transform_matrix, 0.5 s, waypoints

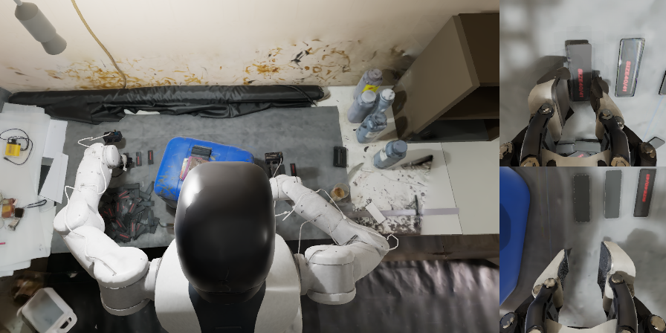R 355 -174 94, 37 3 -93, 7 -100 0, 33. L 485 477 17, 25 2 -97, 8 -100 0, 20. Camera 11 -43 1351, 31 -2 -95, -3 -100 1
right matrix: 0.926 0.072 0.371 0.355 0.065 -0.997 0.030 -0.174 0.372 -0.003 -0.928 0.094; gripper: 0.033
left matrix: 0.964 0.076 0.255 0.485 0.074 -0.997 0.017 0.477 0.255 0.002 -0.967 0.017; gripper: 0.020

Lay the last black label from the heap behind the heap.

right matrix: 0.926 0.072 0.371 0.355 0.065 -0.997 0.030 -0.174 0.372 -0.004 -0.928 0.094; gripper: 0.034
left matrix: 0.963 0.077 0.257 0.486 0.075 -0.997 0.016 0.477 0.258 0.004 -0.966 0.015; gripper: 0.034
